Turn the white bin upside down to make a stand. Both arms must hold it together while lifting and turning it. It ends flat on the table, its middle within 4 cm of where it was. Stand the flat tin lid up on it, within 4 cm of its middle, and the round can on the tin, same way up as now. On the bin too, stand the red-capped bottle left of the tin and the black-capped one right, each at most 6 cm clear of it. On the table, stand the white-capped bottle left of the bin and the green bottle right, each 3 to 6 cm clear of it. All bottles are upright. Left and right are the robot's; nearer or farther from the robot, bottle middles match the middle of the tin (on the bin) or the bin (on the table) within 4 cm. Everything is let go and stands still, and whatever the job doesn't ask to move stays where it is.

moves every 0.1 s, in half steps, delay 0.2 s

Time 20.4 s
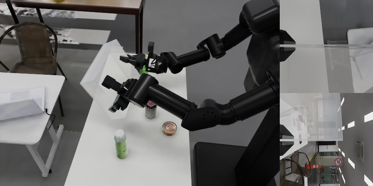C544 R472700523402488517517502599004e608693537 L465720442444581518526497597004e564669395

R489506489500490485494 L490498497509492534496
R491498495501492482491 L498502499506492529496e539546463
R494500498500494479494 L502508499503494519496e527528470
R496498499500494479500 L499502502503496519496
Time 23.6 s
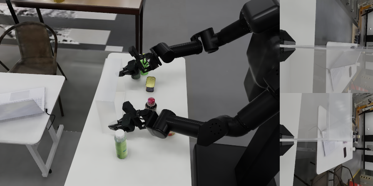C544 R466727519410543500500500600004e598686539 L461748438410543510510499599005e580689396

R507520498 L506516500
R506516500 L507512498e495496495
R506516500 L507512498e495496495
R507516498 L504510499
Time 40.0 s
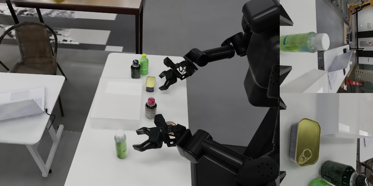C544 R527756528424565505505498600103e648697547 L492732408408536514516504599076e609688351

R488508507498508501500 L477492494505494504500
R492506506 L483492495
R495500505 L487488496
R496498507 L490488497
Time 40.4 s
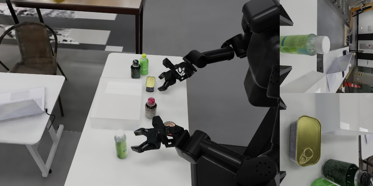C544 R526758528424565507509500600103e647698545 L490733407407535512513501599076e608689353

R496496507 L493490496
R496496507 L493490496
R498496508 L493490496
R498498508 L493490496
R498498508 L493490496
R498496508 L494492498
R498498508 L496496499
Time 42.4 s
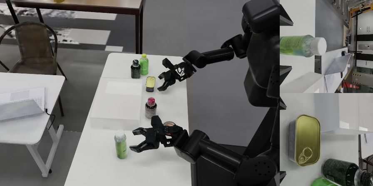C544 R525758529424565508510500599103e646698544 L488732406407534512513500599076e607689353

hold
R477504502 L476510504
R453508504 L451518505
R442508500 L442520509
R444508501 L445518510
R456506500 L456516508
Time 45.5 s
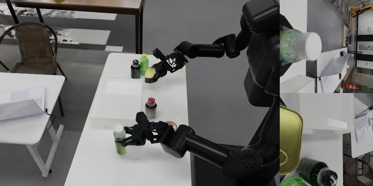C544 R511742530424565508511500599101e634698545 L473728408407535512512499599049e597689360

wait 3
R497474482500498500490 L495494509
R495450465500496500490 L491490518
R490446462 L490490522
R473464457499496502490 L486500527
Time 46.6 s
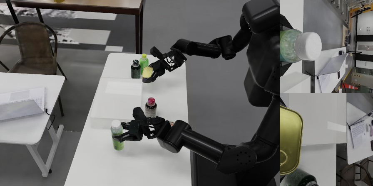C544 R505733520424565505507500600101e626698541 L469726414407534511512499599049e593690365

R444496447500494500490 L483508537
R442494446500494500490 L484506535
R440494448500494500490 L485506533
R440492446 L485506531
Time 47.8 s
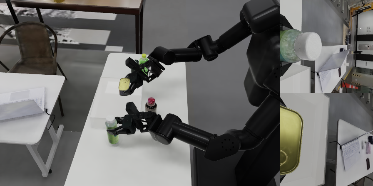C544 R474731492424565497497500600101e593688524 L462732426407534511512499599049e586691379

R492544485e484484500 L503520505
R496532501 L503518505
R499518504502500501507 L503512505498502499507
R500512500 L502510507
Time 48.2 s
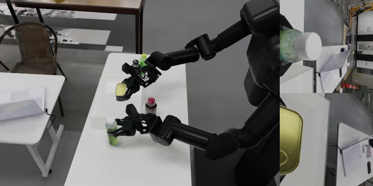C544 R469736486424564496495501600101e588684521 L462736426407535511512499599049e586692381

R501506496502498501514 L502506507500502500514
R501504496e493492510 L503506505
R501502496500500500505e492490512 L503506505500500500521
R500502506 L505508504498500499514
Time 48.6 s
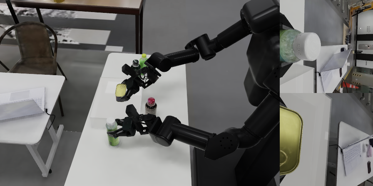C544 R469738486423564495495501600103e588684521 L462736426407534512512499599056e586692382

R513496506 L514502502499500498509
R522488504 L523494500
R543472504 L542478497
R557458505 L556464493
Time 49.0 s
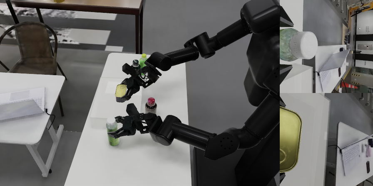C544 R469736486423564496495501600106e588683523 L462735427406533511512499599072e586692381

R559456506e531510552 L558462493
R555460505e526504547 L554468494
R540474507 L542482497
R526486503 L530492498
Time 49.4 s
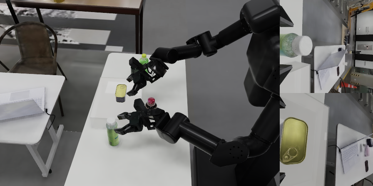C544 R480726487423564496495501600106e594686531 L471725426406533511512499599073e592692371

R516498502 L517504499
R508506502 L508510500
R504510501 L506512500
R504508501 L506512502
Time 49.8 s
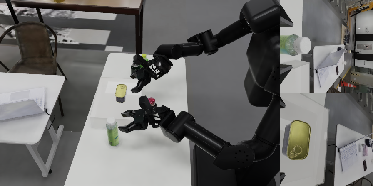C544 R484722487423563496495501600106e596686535 L476721425406533512512499599073e595692367

R504508501 L506512502
R504508501 L506514502
R504508501 L506514502
R504508501 L506512502
R504508501 L506512502
R502506501 L506514502
L506514502
L506512502
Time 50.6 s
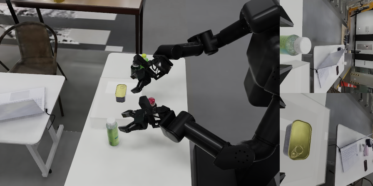C544 R484723487423564496495501600106e596686535 L476721425406533512512499599073e595692367

L506512502
L506514502
L506512502
L506512502
L506514502
L506514502
L506512502
L506512502
L506514502
L506514502
L506514502
L506512502
L506512502
L504510501
L504510501
R506498529501496496495 L527518516498504499500
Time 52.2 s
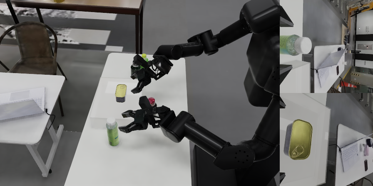C544 R484723487423564496495501600106e596686536 L476722425407534512512499599073e595692367

R513498558502492492495 L550526531
R506492566504494495500 L552528531499506498500
R506490566503494497492 L553528534501506496505
R513492566502492494493 L557526533501506498505
R512492582502492494495 L568530540499506498500
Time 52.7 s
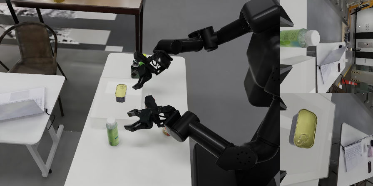C544 R487724496427568493490500599101e598684542 L483724430407533514514500599073e598694366

R506492554 L543524525
R508492554503496497493 L542520526501504498500
R513494558502492494493 L554520530500506500500
R513492580504492493495 L570528540501508498500
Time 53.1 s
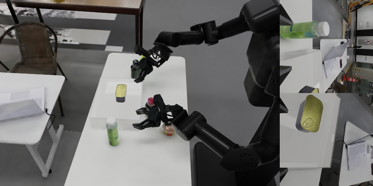C544 R489723508430570489485500599095e600679551 L492727435407534516517500599077e603695366

R506492554503496497500 L545522523
R506492554501496496493 L543520525499504498506
R512496560500492494493 L553520532498504499506
R513494587504492493494 L569526542499506498505
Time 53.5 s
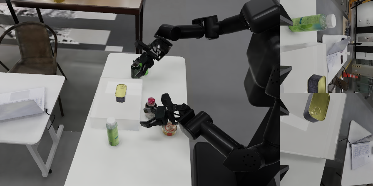C544 R492723518434573486479500598089e602675558 L501730440408533519520500598078e607697366

R507494556503496497500 L546520529
R508494554503496497493 L541518532501504498500
R512496560502492494493 L547518540501506498500
R514492585506492493495 L562526553501508496500
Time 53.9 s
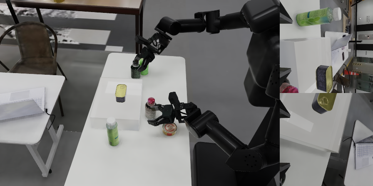C544 R494723529437576484475500597083e604670563 L510733445408534521522500597083e611698366

R508492554503496497500 L539518532e524514517
R506494552503496497494e507486512 L535518537501504498505e523514523
R512496555502492494494e507484512 L538520542501504498506
R512494568502496494495 L543524547
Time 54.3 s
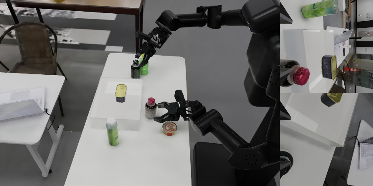C544 R496722540441579482469499595077e606665568 L518735452409534524525500597083e614700369

R506492545501498496500 L531518531
R505496535503498497495 L522514527501504498500
R503496532501496498495 L520516524
R503496534501496498500 L522516525
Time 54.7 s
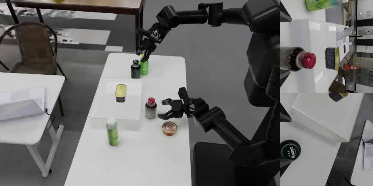C544 R498722549445581479465500594071e607662570 L523737459409534526527499596088e616702373

R502496530 L519514522
R502494523502498499500 L515512519498502499500
R501496519 L513512514
R498500514 L507512512
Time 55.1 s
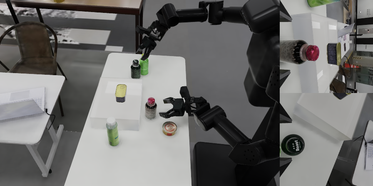C544 R499722554447582478462501593067e607660571 L526738463410533527528499596088e617703376

R497506512 L501512513
R495508511500498500500 L498512514
R494508507 L498510514
R496502501 L502508509
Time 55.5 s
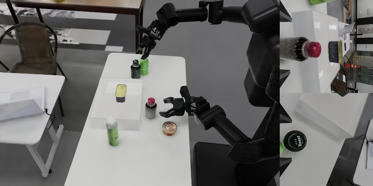C544 R499723558448583479462500592067e607659572 L526740466410534527528500596088e617704378

L505506505
R498496499 L505506504
R498496499 L505506504
R498496499 L505506504
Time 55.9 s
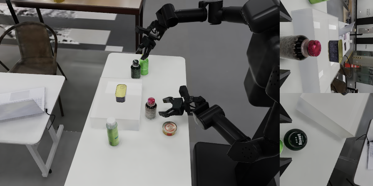C544 R499724558449583478461500592067e607659571 L525740466410533527528500596088e617704379

R498496499 L505504504
R498496499 L503502503
R498498499
hold
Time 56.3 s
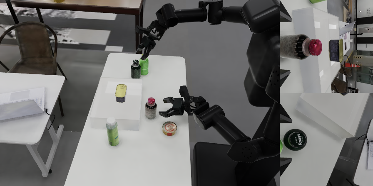C544 R499724558448583478461500592067e606659571 L526741467410534527529500596088e616704379

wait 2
R488520492 L474512509
R475538485 L450522517
R475548478 L434518519
R474544482 L436516515
R479536488 L447512512
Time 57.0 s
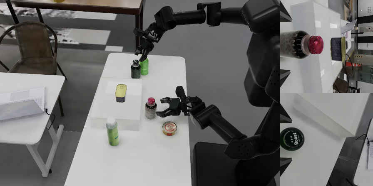C544 R496728557448583478461500592067e604661568 L521745470410534528530500596088e614705383

R482528489 L456508508
R490516493498500499460 L472502505502500501460
R495508495498500499460 L483498501502500501460e478494498
R497502497500500500460 L492498498500500500460e481494493
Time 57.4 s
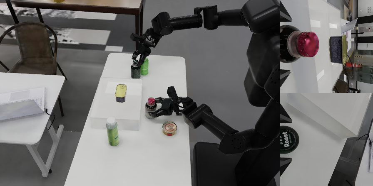C544 R492735555448583478461500592062e600664564 L512747472410534528530500596083e609704390

R498502499500500500460 L496498499498500499460
R501500498500500500460 L497498497500500500460
R501500498501500498460 L497498497500500500460
R501486498 L499484498
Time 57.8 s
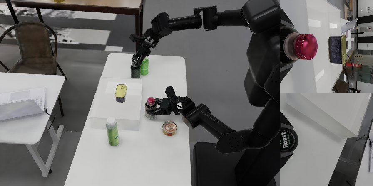C544 R491735555448583478461501592041e599664563 L511747473410534528530500596066e606704390

R500472500 L499468498
R496446499 L496442499e480490474
R493426502 L492424500e477486471
R491420502 L491420502
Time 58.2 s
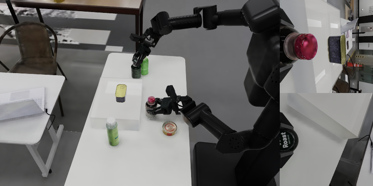C544 R492734554450584478461501592041e599663564 L511746472411536528530500595066e606703388

R493426504 L493426502
R495446503 L492444498
R495460503 L492456498
R496478501 L494476498
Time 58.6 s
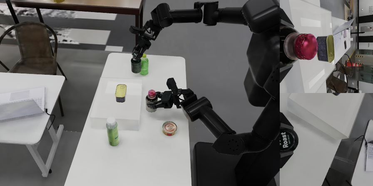C544 R492721554450584478461501592041e599658566 L511733473411536528530500595066e602701384

R496486501 L494484498
R498492499 L493488496
R498494499 L495488496
R498494499 L494488498
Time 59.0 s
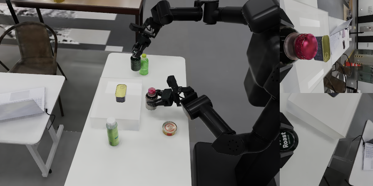C544 R491718554450583478461501592041e599657567 L511730473411535528530500595066e602701383

R498494501 L494490498
R498494501 L494490498
R498494501 L494490498
R498494501 L494490498
R498494501 L494490498
R498496501 L494492498
R500496500 L496494499
L498496499
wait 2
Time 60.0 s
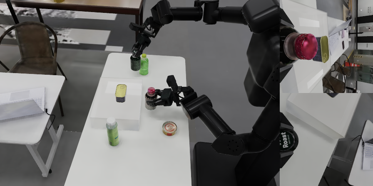C544 R491717554449583478461501592041e598657567 L510729472411535528530500595066e601701383

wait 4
R489482478500504500490 L486466490
R477462456500506500490 L472432480
R465454432499504504490 L447432473
R463460432499504504490 L434458475
R472472438498504501490 L436480478
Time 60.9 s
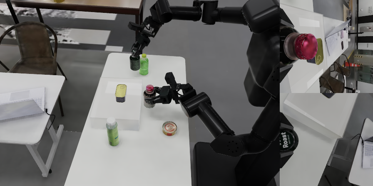C544 R489713550449584481465500594041e596656565 L507721470411535528530499595066e599699381

R472478436498506501490 L431492479
R473484434499506502490 L429502480
R474488428498506499490 L428506482
R476490431498506499490 L428500484
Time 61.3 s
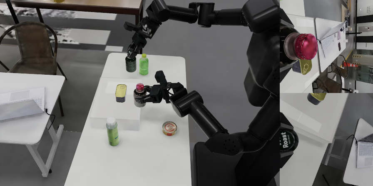C544 R484708539447583483469500595041e590657558 L494717466411535528530500595066e592696381

R476490431498506501490 L426500483
R478492431 L426498481
R479496434498504499490 L428496482
R479496436498506499490 L426492481
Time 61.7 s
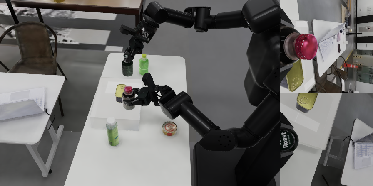C544 R479707527446583486474500597041e583659550 L480718463411535528530500595066e586692384

R482492447e481490472 L444492486
R489512466e491494489 L461512489
R490532491502502501490 L474536495
R497538497 L487544496
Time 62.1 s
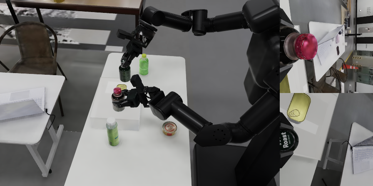C544 R476707516446583486477501597041e579660542 L468717459410534528530500595066e581689387

R502534492 L498538501
R501520496502500501507 L503522505500500500507
R501512496 L503516503
R499504496500500500514 L503510503498500499514
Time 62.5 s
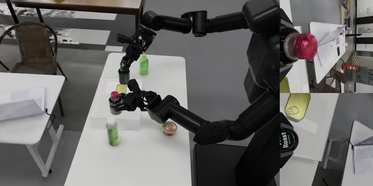C544 R475712516446583487478501598041e580661542 L465723458410534528529500596066e580689390

R499502496e500492506 L503508503e493492494
R499502496500500500516e500490508 L503508503498502499515e491492493
R500502506502500501508 L502510499496502499508
R505496505502500501505 L512504493
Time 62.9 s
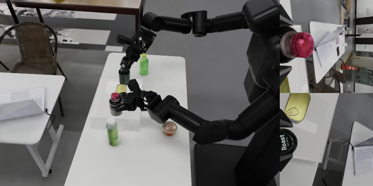C544 R475713515446583487478501598053e580661542 L465723459410533528529499596078e580688390

R512490503 L523494492
R518484503 L539478488
R521478506 L550466483
R521474506 L555460482
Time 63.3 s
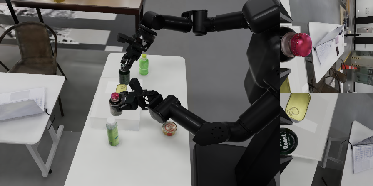C544 R476710515445583488478500598059e580660544 L467720459410533528529500596083e580688387

R513486504 L537480487
R514490502e505488518 L536480489
R518488503e507486521 L544474485
R513482512 L546466486
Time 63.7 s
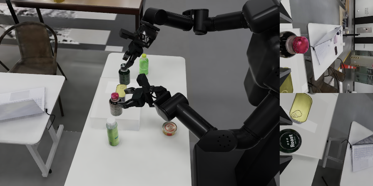C544 R480706516445583487478501598059e582660546 L475712456410533528530500596083e583688378

R510486507 L537478487
R508494502 L530486490
R506500502 L526490491
R506502500e501486511 L521492491
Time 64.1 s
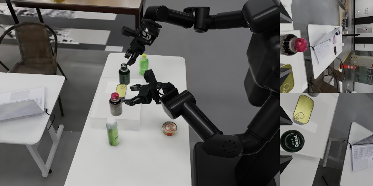C544 R482702517445582487478500598059e583658549 L483705454410533528530500596083e585688372

R504502499e501484513 L517496492
R502500509 L514500494
L514500496
R502502501 L514502496
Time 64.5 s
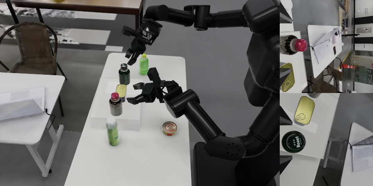C544 R483702517445583487478500598059e583657551 L486701453410533528530500596083e587687369

R502502499 L512502495
R504502499e500486508 L512502495
Re500486508 L509504496
R500502508 L505510497
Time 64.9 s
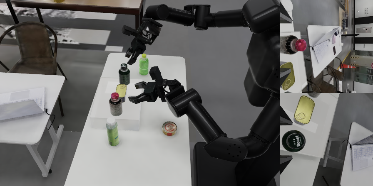C544 R483701517445583487478501598059e583656551 L488699452410533528530500596083e587687368

L503514497
L502512499
R500506500 L502512499
R500506500 L502512499
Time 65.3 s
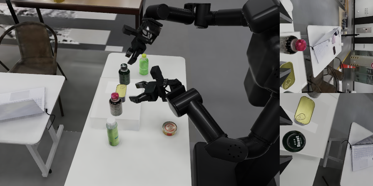C544 R483701517445583487478500598059e584655553 L489698452410533528530500596083e587687367

L502512499
L502512499
L502510499
L501508498
